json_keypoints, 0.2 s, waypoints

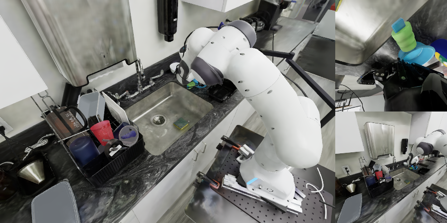R 506 -411 42, -22 -43 -88, 66 -73 19, 5. Camera 123 495 782, 41 -54 -73, -80 -60 0
{"arm": {"points": [532.4, -360.0, 146.7, 497.7, -402.1, 39.1, 514.4, -420.7, 44.0]}}

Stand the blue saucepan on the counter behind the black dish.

{"arm": {"points": [531.9, -358.6, 147.8, 498.9, -402.1, 40.5, 512.0, -416.9, 44.3]}}
